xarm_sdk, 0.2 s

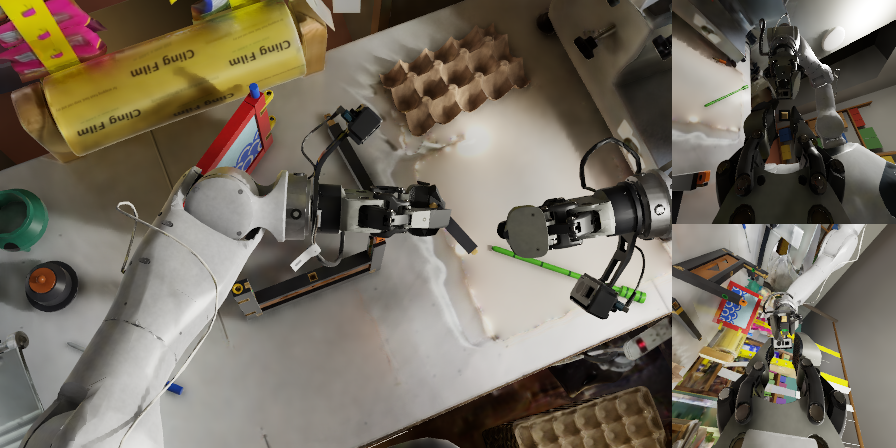R 352 -279 248, 21 98 -6, -43 15 89, 26. L 400 -209 261, -41 -91 -6, -47 16 87, 14. Camera 200 2 1063, 28 -12 -95, -39 -92 0
right.set_servo_cartesian([352.4, -279.1, 248.4, 93.8, 26.6, 169.8])
right.set_gripper_position(181)
left.set_servo_cartesian([400.5, -209.3, 261.4, 93.7, -29.2, -26.4])
left.set_gripper_position(101)

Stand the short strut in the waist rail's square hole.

right.set_servo_cartesian([352.5, -282.0, 250.4, 94.8, 18.5, 165.1])
right.set_gripper_position(192)
left.set_servo_cartesian([400.5, -209.3, 261.5, 93.7, -29.2, -26.4])
left.set_gripper_position(0)
